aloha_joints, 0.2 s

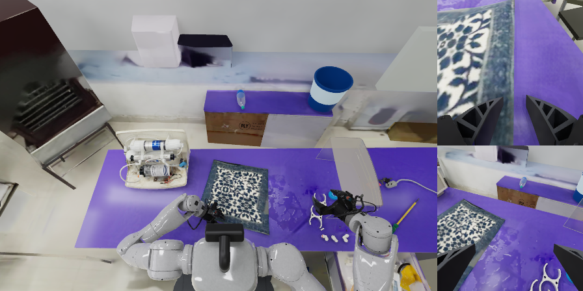R joints 5 50 22 -124 67 48 55, 255 -424 356, 76 28 -58, 36 -93 2, 89. L joints 78 -43 -49 -122 1 30 -67, 225 10 23, -15 -65 -75, -97 23 0, 38. Camera -88 0 1276, 55 3 -84, 2 -100 -2
[1.354, -0.746, -0.850, -2.129, 0.015, 0.517, -1.169, 0.42, 0.095, 0.878, 0.383, -2.161, 1.174, 0.843, 0.962, 1.00]

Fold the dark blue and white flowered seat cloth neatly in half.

[1.358, -0.751, -0.843, -2.120, 0.020, 0.511, -1.164, 0.42, 0.095, 0.878, 0.383, -2.161, 1.174, 0.843, 0.962, 1.00]
